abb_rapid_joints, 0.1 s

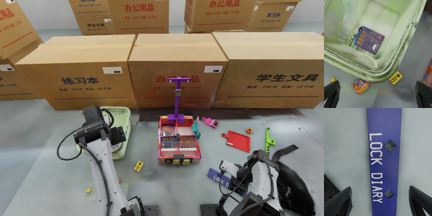R joints -41 64 38 -67 -9 -98, 121 -269 62, 7 16 -98, 84 -55 -3, 75. L joints 25 73 87 -78 1 2, 247 313 273, 42 17 -89, 38 -92 0, 95. Camera -71 69 822, 68 1 -73, -1 -100 -2
T_ROB_R: MoveAbsJ [-41.1,64.0,38.2,-67.5,-9.5,-98.0], vmax, fine, tool0;
T_ROB_R: g_MoveTo 75.0;
T_ROB_L: MoveAbsJ [25.0,72.6,87.4,-78.1,0.9,2.2], vmax, fine, tool0;
T_ROB_L: g_MoveTo 95.3;

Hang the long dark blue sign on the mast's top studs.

T_ROB_R: MoveAbsJ [-39.6,65.6,34.5,-59.5,-9.9,-96.6], vmax, fine, tool0;
T_ROB_R: g_MoveTo 70.1;
T_ROB_L: g_MoveTo 95.9;
